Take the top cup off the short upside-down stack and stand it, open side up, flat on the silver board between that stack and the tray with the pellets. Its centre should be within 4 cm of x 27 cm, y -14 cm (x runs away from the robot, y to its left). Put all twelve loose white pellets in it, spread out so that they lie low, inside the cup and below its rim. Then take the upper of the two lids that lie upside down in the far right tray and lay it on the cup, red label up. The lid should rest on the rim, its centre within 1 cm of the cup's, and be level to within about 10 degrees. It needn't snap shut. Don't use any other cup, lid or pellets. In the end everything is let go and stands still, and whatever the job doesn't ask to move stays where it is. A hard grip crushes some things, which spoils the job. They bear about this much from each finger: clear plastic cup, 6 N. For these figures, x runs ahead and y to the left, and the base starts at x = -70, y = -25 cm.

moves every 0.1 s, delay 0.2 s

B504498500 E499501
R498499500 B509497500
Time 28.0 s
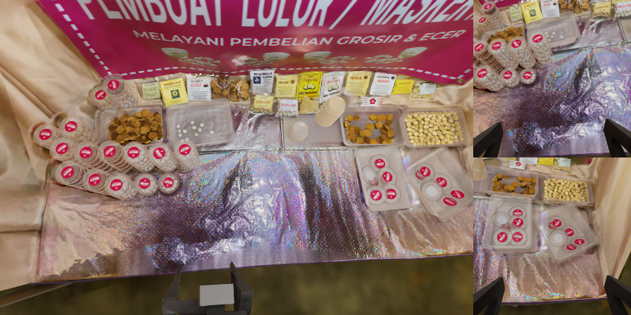C574 R643626237509563577599484502089e635594087 L492625234487562577598518502089e504594084 E500553

R498499500 B514495500
B517494501
R498499501 B519493501
B519492500
B519492500
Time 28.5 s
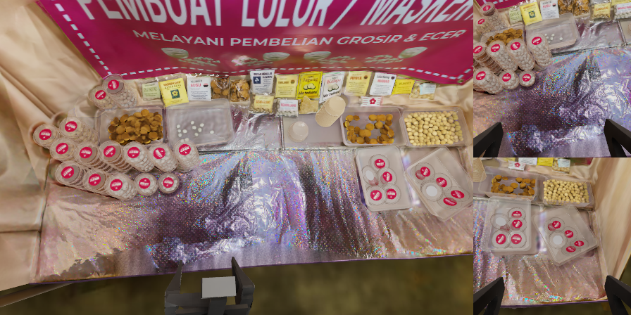C574 R644626240509563577599484502089e635594090 L492625238487562577598518502089e505594087 E500553

B519492500
B519492500
B519493500
B519493501
B519493501
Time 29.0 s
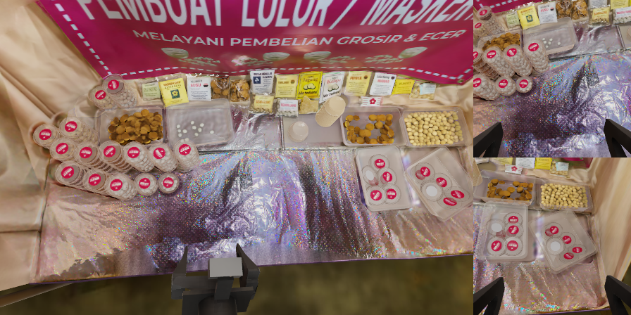C574 R646626247509563577599484502089e638594096 L495625244487562577598518502089e507594093 E500553

B519493500
B519492500
B519492501
B519492501
B519492501
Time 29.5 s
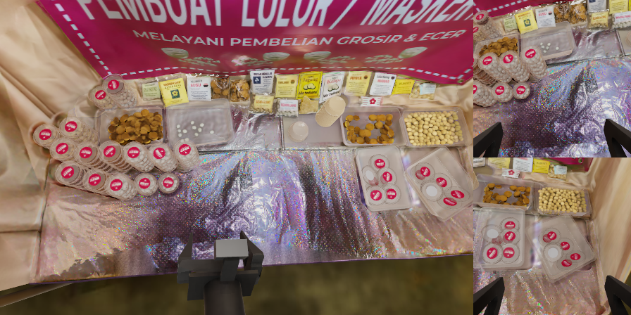C574 R648626252509563577599484502089e639594101 L496625249487562577598518502089e509594098 E500553

B519493501
B519493500
B519493500
B519493500
B519492500
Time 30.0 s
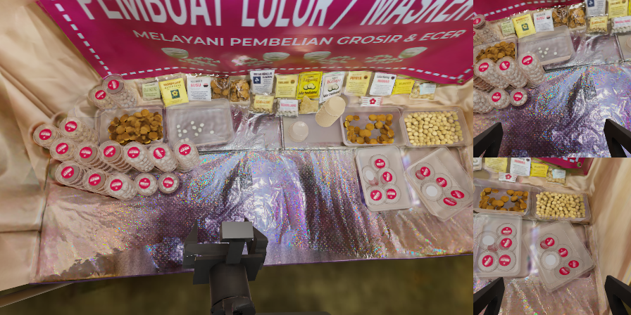C574 R649626258509563577599484502089e641594107 L498625255487562577598518502089e511594104 E500553

B519492501
B519492501
B519492501
B519493501
B519493500
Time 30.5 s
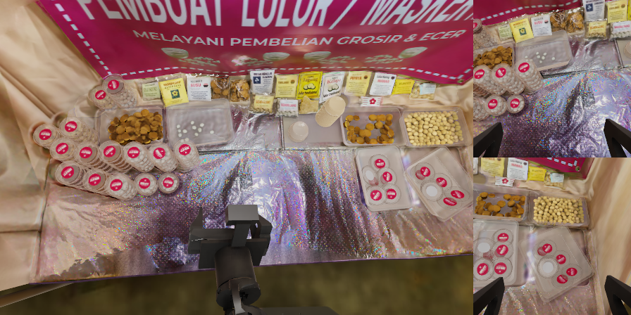C574 R651626264509563577599484502089e643594114 L500625261487562577598518502089e513594110 E500553

B519493500
B518492501
B518492501
B518492500
B519493500
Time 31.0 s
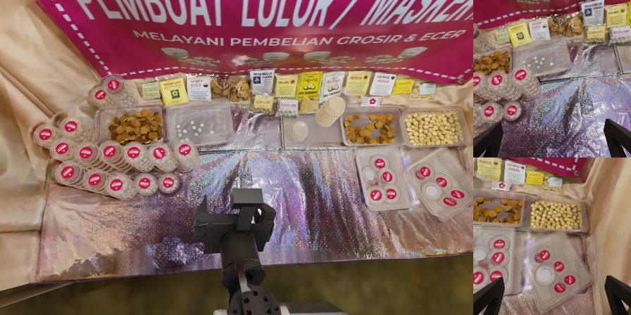C574 R653626270509563577599484502089e645594120 L502625267487562577598518502089e515594116 E500553

B519493501
B519493501
B519492501
B519492501
B519492500
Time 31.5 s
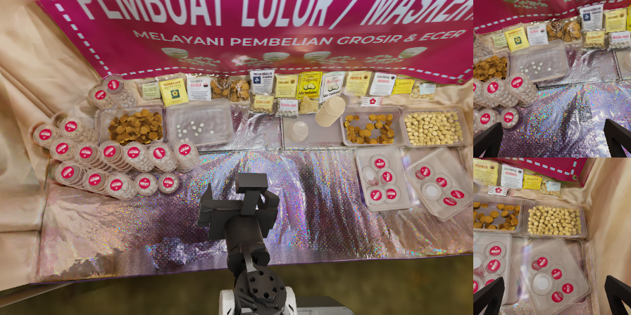C574 R655626275509563577599484502089e647594125 L504625272487562577598518502089e517594121 E500553

B519492500
B519493501
B519493501
B519493501
B519493501
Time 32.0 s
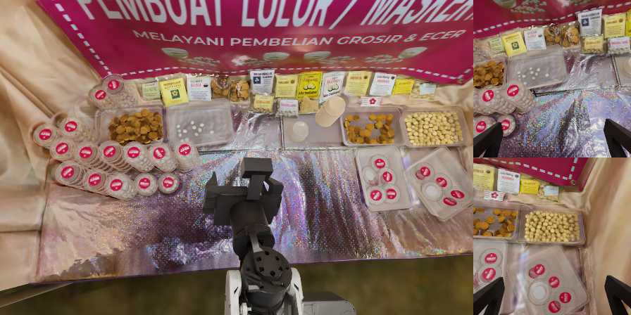C574 R657626281508563577599484502089e649594131 L505625277487562577598518503089e519594127 E500553

B519492500
B519492500
B519492501
B519492501
B519493500
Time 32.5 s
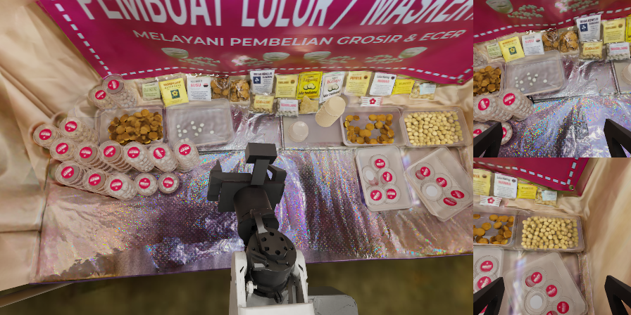C574 R659626288508563577599484502089e651594137 L507625284487562577598518503089e521594133 E500553

B519493500
B519493501
B519492501
B519492501
B519492501
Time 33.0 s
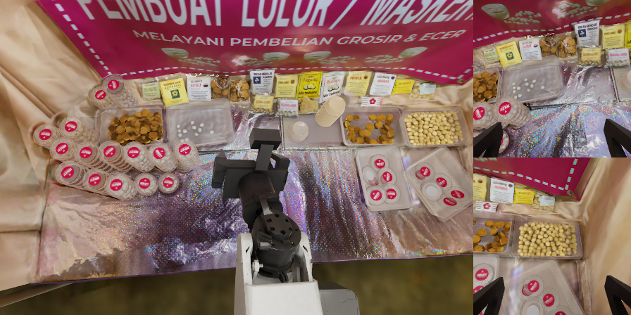C574 R660626293508563577599484502089e653594142 L509625289487562577598518503089e523594138 E500553

B519493500
B519493500
B519493501
B519492501
B519492500
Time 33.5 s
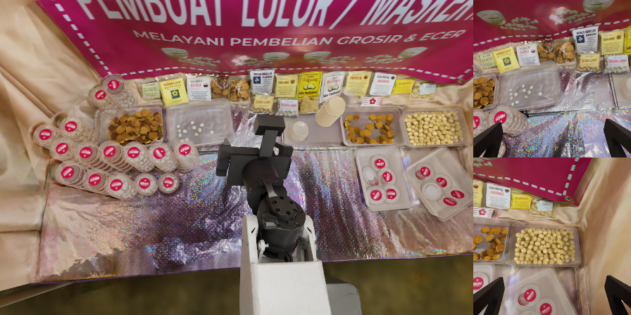C574 R662626299508563577599484502089e655594149 L511625295487562577598518503089e525594145 E500553

B519492500
B519492501
B519493501
B519493501
B519493500
